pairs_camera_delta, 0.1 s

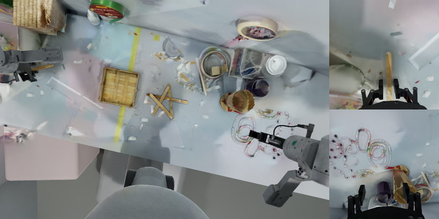R 285 79 679, -5 -5 100, -96 -26 -6, 70. L -435 -136 795, -7 -7 100, 23 97 9, 20. Camera 848, 6 7 -100

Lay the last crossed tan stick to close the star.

R: position x=+0 y=+0 z=+0 grip=+1 | L: position x=-1 y=+2 z=+3 rotation rx=-0.3 ry=+0.0 rz=+0.1 grip=+1
